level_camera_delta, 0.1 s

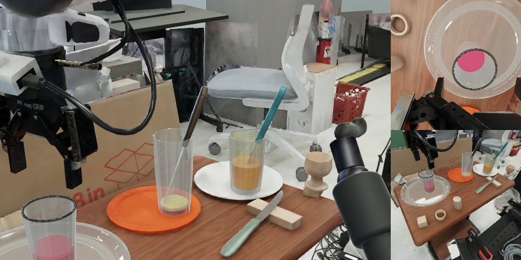R -186 286 599, 1 100 0, -88 0 48, 88. Camera 434, 0 35 94, 100 0 0

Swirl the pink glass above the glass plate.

R500524500500500500499
